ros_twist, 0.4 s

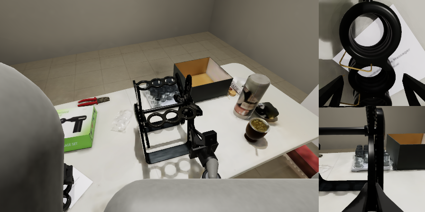R 422 -73 159, 96 28 0, 28 -96 0, 9. L 261 438 40, 0 0 -100, 32 -95 0, 77. Base. Camera 61 60 679, 70 0 -72, 0 -100 0

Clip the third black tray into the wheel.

right_twist: {linear: {x: 0.000, y: 0.000, z: 0.000}, angular: {x: 0.00, y: 0.00, z: 0.00}}
right_gripper: {position: 0.000}
left_twist: {linear: {x: 0.001, y: 0.000, z: -0.004}, angular: {x: 0.00, y: 0.00, z: 0.00}}
left_gripper: {position: 0.075}
cmd_vel: {linear: {x: 0.000, y: 0.000}, angular: {z: 0.000}}
